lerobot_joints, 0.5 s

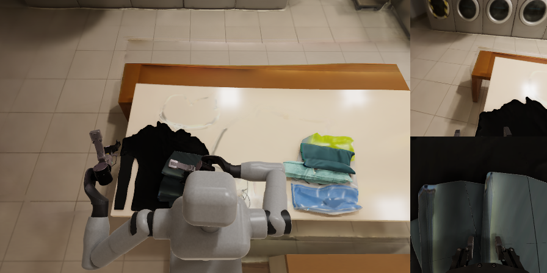R joints 56 17 -93 -97 68 51 -14, 311 131 84, 14 49 -86, 96 -27 0, 35. L joints 31 46 -38 -122 -70 47 24, 422 491 291, 82 21 -52, 25 -97 0, 71. Camera -139 27 1406, 47 -2 -88, -1 -100 1
{"right_j1.pos": 56.3, "right_j2.pos": 17.1, "right_j3.pos": -92.6, "right_j4.pos": -97.3, "right_j5.pos": 67.6, "right_j6.pos": 50.6, "right_j7.pos": -13.7, "right_grip.pos": 49, "left_j1.pos": 30.8, "left_j2.pos": 45.9, "left_j3.pos": -38.2, "left_j4.pos": -122.0, "left_j5.pos": -70.5, "left_j6.pos": 47.4, "left_j7.pos": 23.8, "left_grip.pos": 100}

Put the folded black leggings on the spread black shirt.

{"right_j1.pos": 59.7, "right_j2.pos": 23.1, "right_j3.pos": -86.3, "right_j4.pos": -107.2, "right_j5.pos": 72.7, "right_j6.pos": 55.0, "right_j7.pos": -15.2, "right_grip.pos": 68, "left_j1.pos": 30.8, "left_j2.pos": 45.9, "left_j3.pos": -38.2, "left_j4.pos": -122.0, "left_j5.pos": -70.5, "left_j6.pos": 47.4, "left_j7.pos": 23.8, "left_grip.pos": 100}
